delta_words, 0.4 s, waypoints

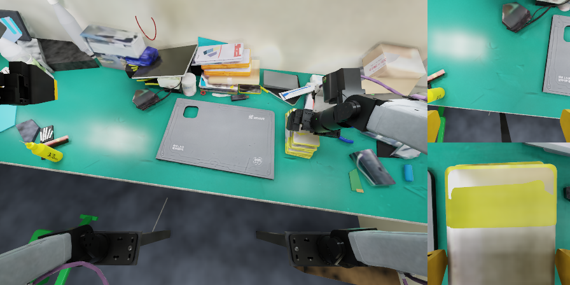R 307 479 291, 8 91 40, 98 -1 -18, 84. L -344 240 219, 3 87 49, 100 -2 -2, 92. Camera 552, 0 90 43, 100 0 0

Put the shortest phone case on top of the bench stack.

R down 7 tipnear 1 open 9 L right 0 tipaway 0 open 1
